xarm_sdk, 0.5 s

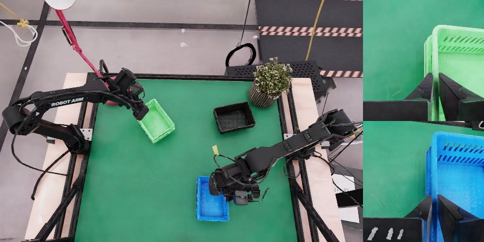R -203 -149 92, -49 18 -85, 2 98 19, 5. L 168 190 91, 15 -52 -84, -78 -59 23, 5. Camera -276 19 1004, 38 1 -92, 2 -100 0
right.set_servo_cartesian([-202.6, -149.3, 91.7, 167.2, -29.1, -174.9])
right.set_gripper_position(59)
left.set_servo_cartesian([167.7, 190.1, 90.6, 164.9, -29.7, -45.5])
left.set_gripper_position(53)

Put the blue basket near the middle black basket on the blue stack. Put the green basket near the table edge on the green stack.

right.set_servo_cartesian([-202.5, -149.2, 85.4, 167.5, -29.1, -175.1])
right.set_gripper_position(390)
left.set_servo_cartesian([166.4, 189.8, 83.4, 165.1, -29.2, -45.7])
left.set_gripper_position(391)
